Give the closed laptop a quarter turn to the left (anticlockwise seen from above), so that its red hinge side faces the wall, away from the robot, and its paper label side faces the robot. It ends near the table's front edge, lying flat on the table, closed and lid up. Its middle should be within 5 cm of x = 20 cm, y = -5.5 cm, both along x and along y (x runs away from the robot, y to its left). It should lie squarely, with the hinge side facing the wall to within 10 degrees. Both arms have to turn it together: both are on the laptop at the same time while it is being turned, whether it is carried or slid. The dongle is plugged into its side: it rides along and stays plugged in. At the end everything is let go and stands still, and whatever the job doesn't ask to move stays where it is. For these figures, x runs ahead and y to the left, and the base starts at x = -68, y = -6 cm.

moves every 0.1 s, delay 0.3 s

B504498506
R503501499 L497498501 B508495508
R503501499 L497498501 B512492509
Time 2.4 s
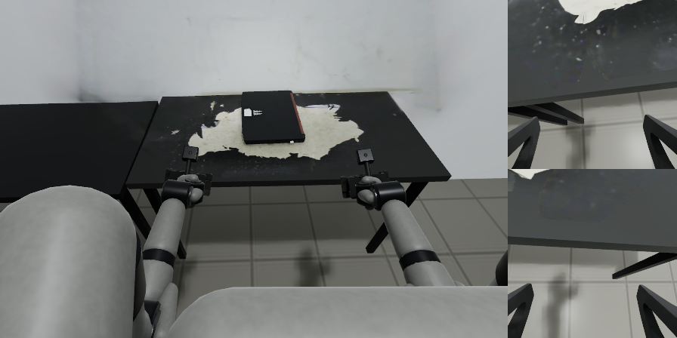C547 R584659384513567573598481500089e573605267 L446657385489565575598518498089e455604267

R503500499 B515490510
B516490511
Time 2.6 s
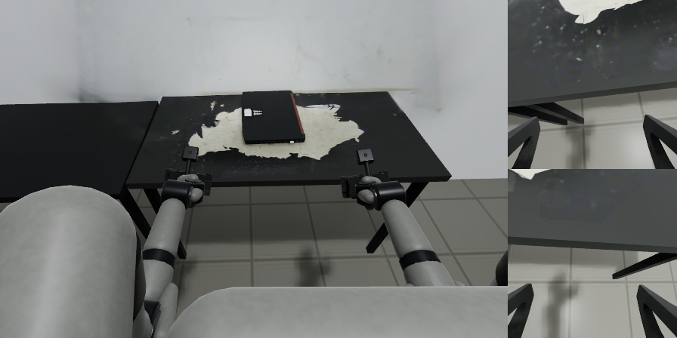C547 R584659384513567573598481500089e573605267 L446657385489565575598518498089e455604267

B517490511
B516490511
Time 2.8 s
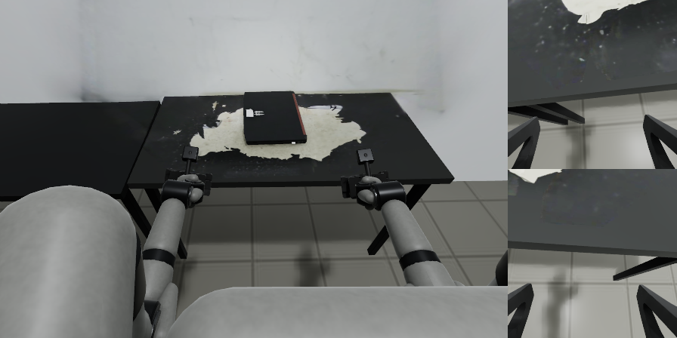C547 R584659384513567573598481500089e573605267 L446657385489565575598518498089e455604267

B516489511
B516489511
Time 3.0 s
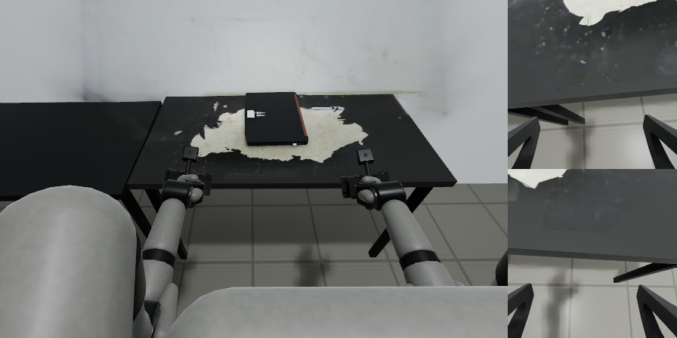C547 R584659384513567573598481500089e573605267 L446657385489565575598518498089e455604267

B516489511
B516489510
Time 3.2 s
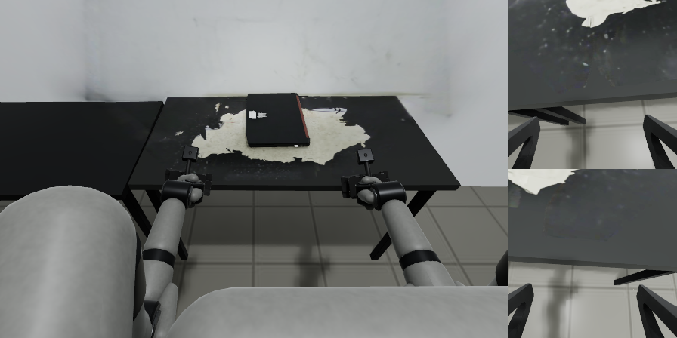C547 R584659384513567573598481500089e573605267 L446657385489565575598518498089e455604267

B516490510
B516490511
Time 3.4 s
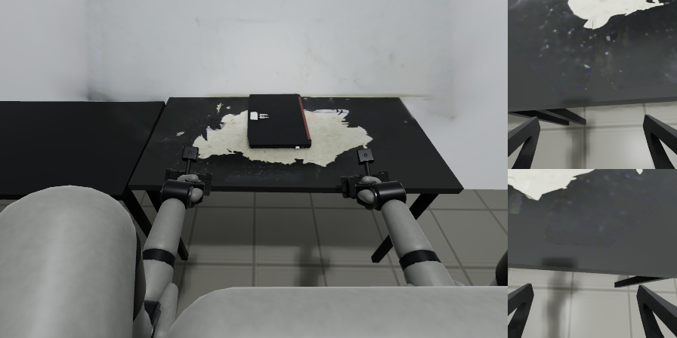C547 R584659384513567573598481500089e573605267 L446657385489565575598518498089e455604267

B516490511
B516489511
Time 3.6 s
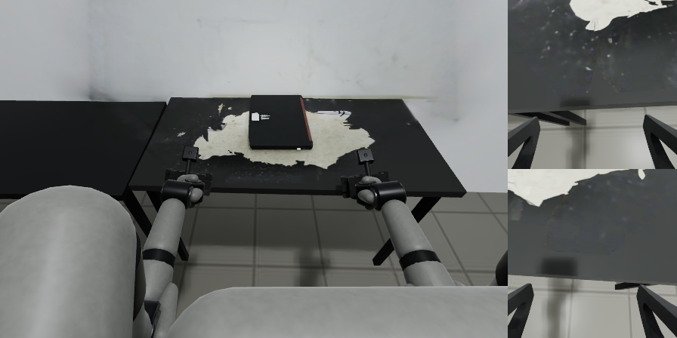C547 R584659384513567573598481500089e573605267 L446657385489565575598518498089e455604267

B516489511
B517489511
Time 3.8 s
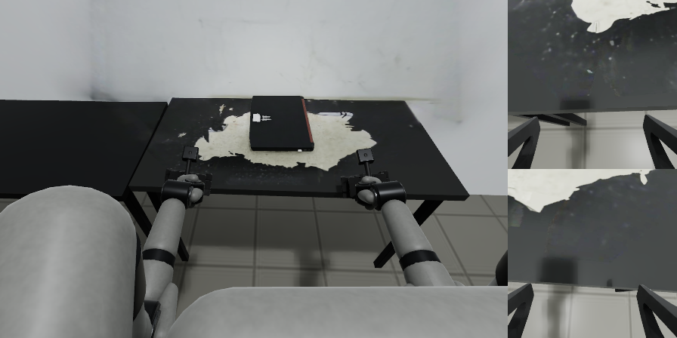C547 R584659384513567573598481500089e573605267 L446657385489565575598518498089e455604267

B517489511
B517490510
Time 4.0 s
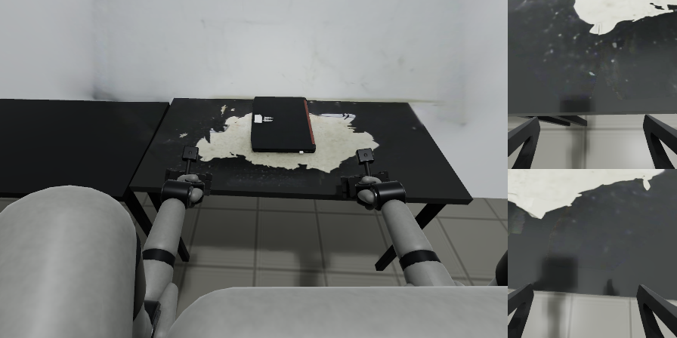C547 R584659384513567573598481500089e573605267 L446657385489565575598518498089e455604267

B516490510
B516490511
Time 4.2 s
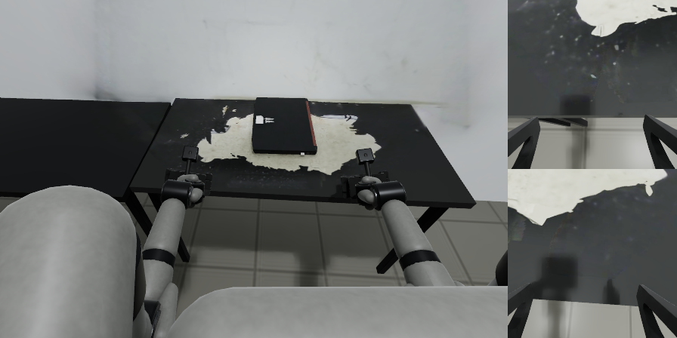C547 R584659384513567573598481500089e573605267 L446657385489565575598518498089e455604267

B516489511
B516489511
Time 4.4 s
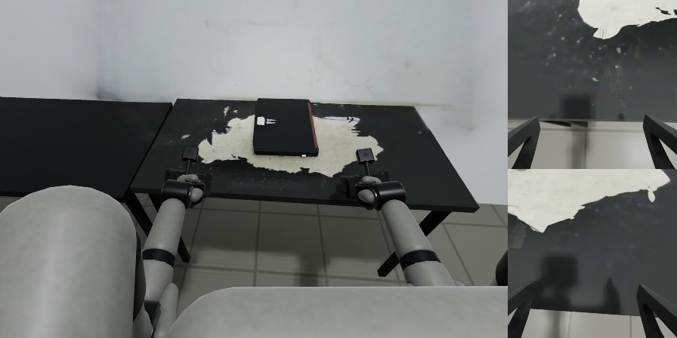C547 R584659384513567573598481500089e573605267 L446657385489565575598518498089e455604267

B516489511
B516489511
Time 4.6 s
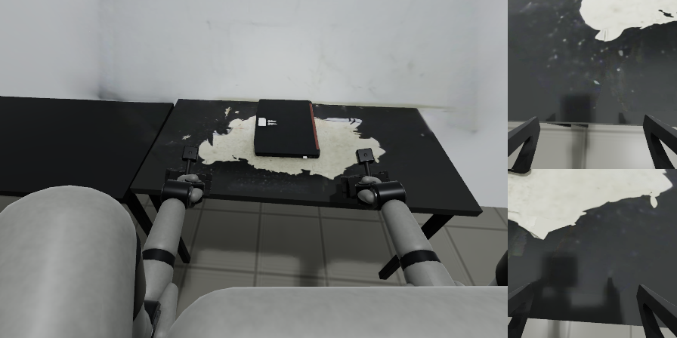C547 R584659384513567573598481500089e573605267 L446657385489565575598518498089e455604267

B516489511
B516490510
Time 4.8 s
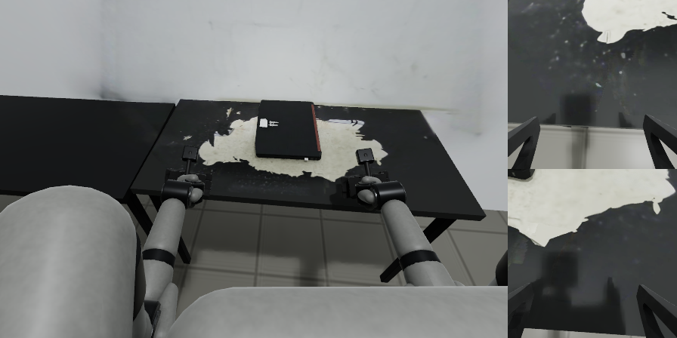C547 R584659384513567573598481500089e573605267 L446657385489565575598518498089e455604267

B516490510
B516490510
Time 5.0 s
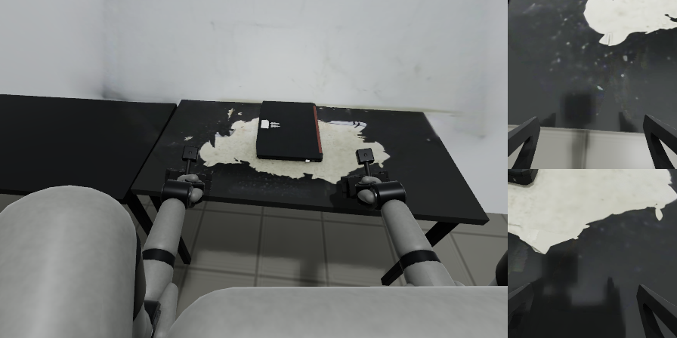C547 R584659384513567573598481500089e573605267 L446657385489565575598518498089e455604267

B516489511
B516489511
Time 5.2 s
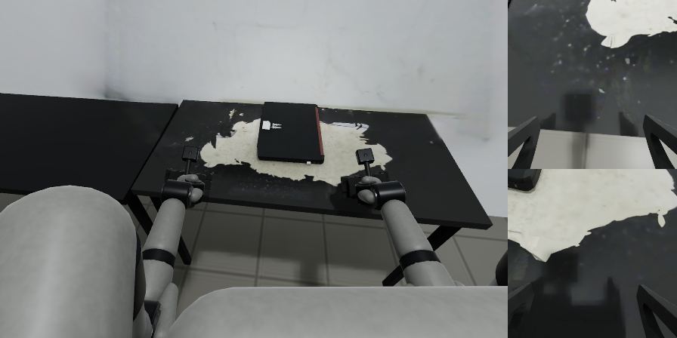C547 R584659384513567573598481500089e573605267 L446657385489565575598518498089e455604267

B516489511
B516489511
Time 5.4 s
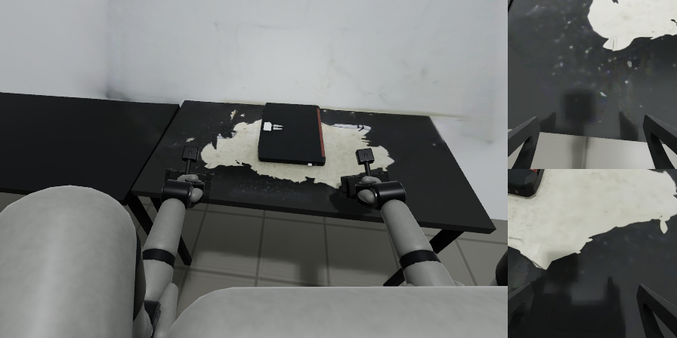C547 R584659384513567573598481500089e573605267 L446657385489565575598518498089e455604267

B516490511
B516490511
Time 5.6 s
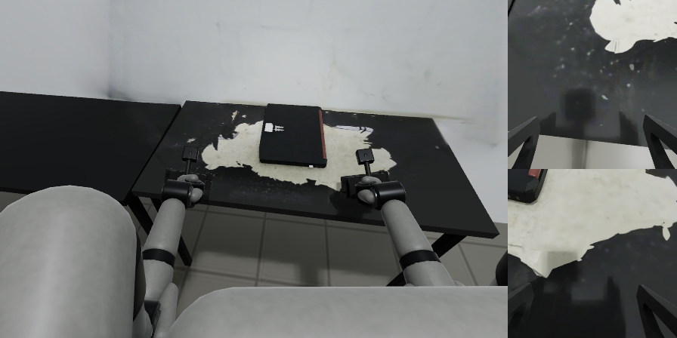C547 R584659384513567573598481500089e573605267 L446657385489565575598518498089e455604267

B516490511
B516489511
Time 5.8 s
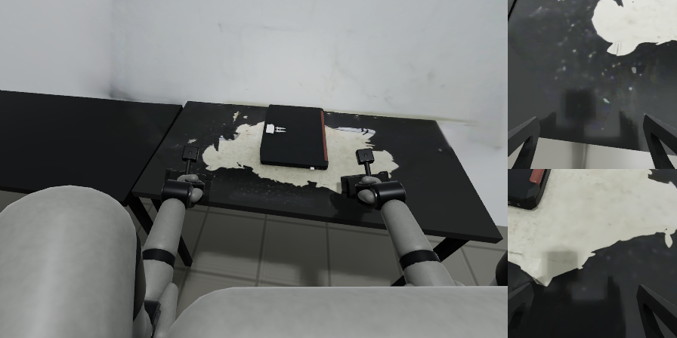C547 R584659384513567573598481500089e573605267 L446657385489565575598518498089e455604267

B516489511
B516489510
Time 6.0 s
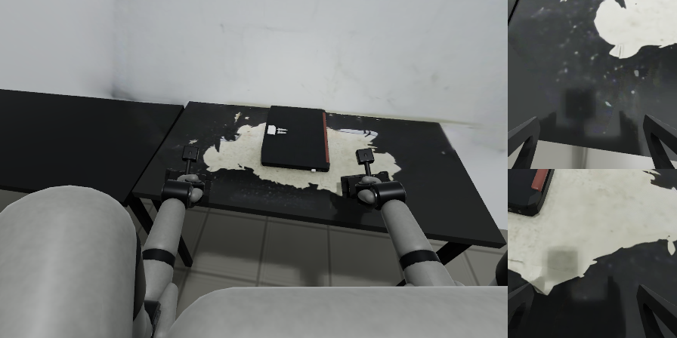C547 R584659384513567573598481500089e573605267 L446657385489565575598518498089e455604267

B516489510
B516489511
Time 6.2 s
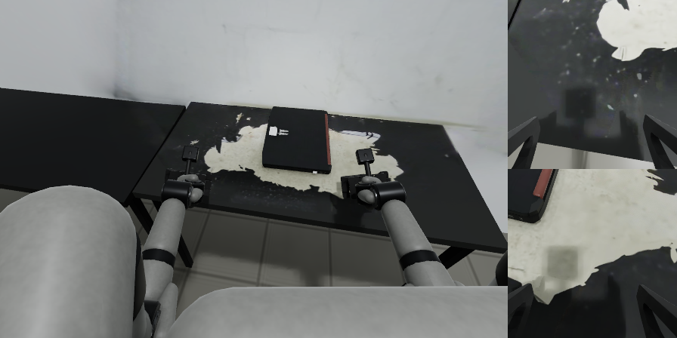C547 R584659384513567573598481500089e573605267 L446657385489565575598518498089e455604267

B516489511
B516489511
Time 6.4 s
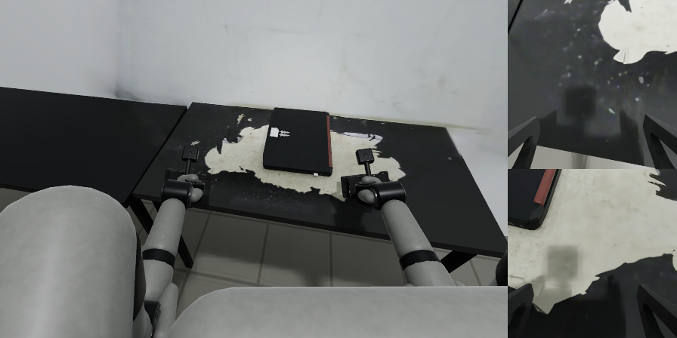C547 R584659384513567573598481500089e573605267 L446657385489565575598518498089e455604267

B516490511
B516490511
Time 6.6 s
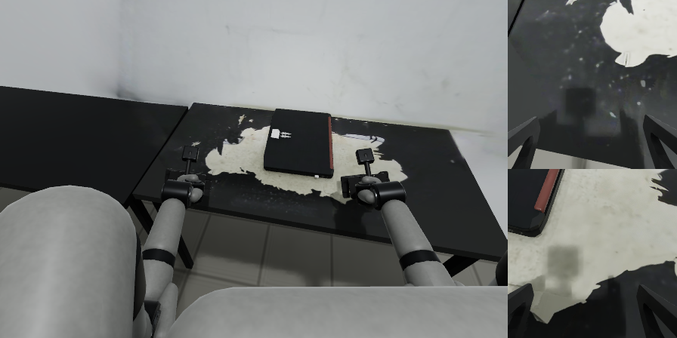C547 R584659384513567573598481500089e573605267 L446657385489565575598518498089e455604267

B516490511
B516489511
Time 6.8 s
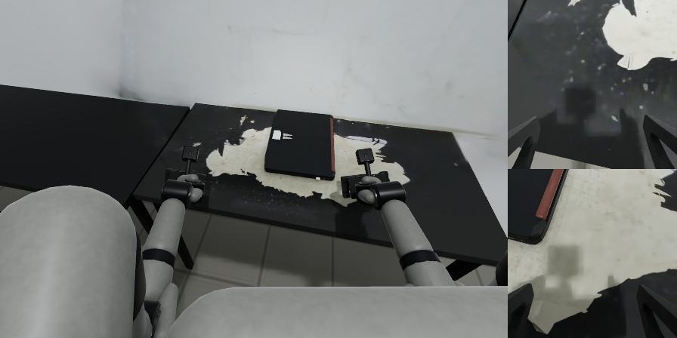C547 R584659384513567573598481500089e573605267 L446657385489565575598518499089e455604267

B516489510
B516489510
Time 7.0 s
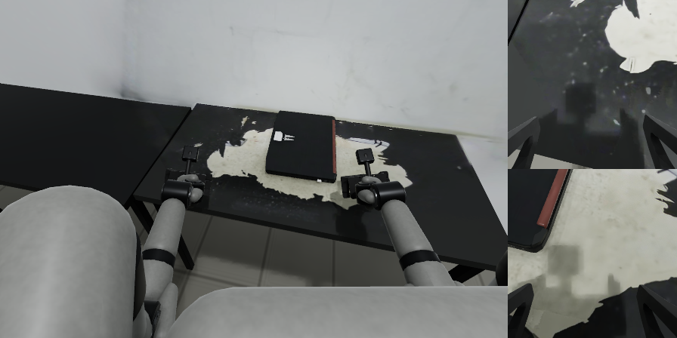C547 R584659384513567573598481500089e573605267 L446657385489565575598518499089e455604267

B516489510
B516490511
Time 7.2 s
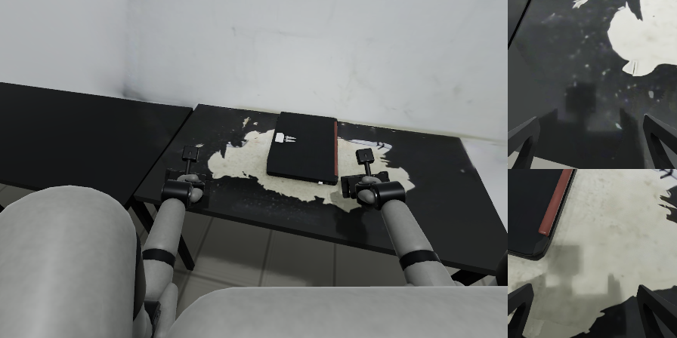C547 R584659384513567573598481500089e573605267 L446657385489565575598518499089e455604267

B516490511
B516490511
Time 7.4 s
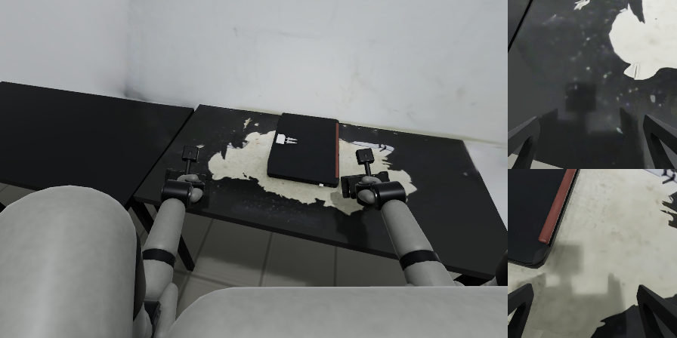C547 R584659384513567573598481500089e573605267 L446657385489565575598518499089e455604267

B516489511
B516489511
